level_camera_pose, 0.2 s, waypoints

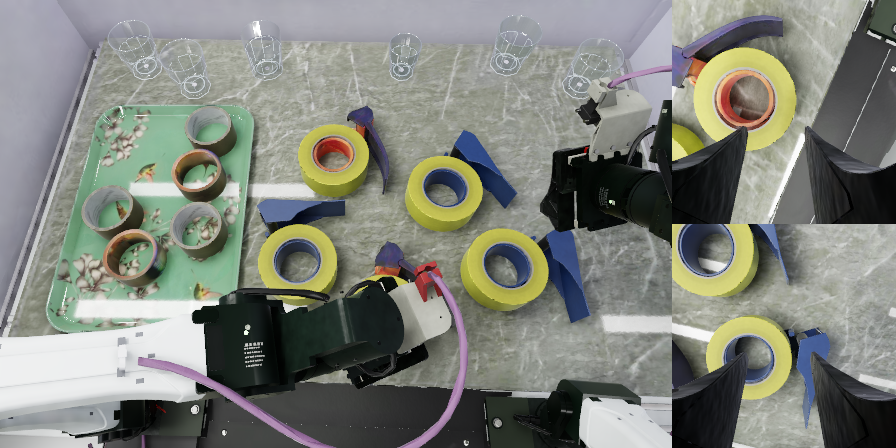R 302 546 273, -15 75 64, 97 0 23, 50. L 57 586 97, 68 69 25, 35 0 -94, 46. Camera 731, -1 92 40, 100 2 0
R576637318485575564597500523050 L514646274568569525535500406046

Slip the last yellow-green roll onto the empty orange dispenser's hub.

R576637318484575564597500523050 L508640272566571525535500406046
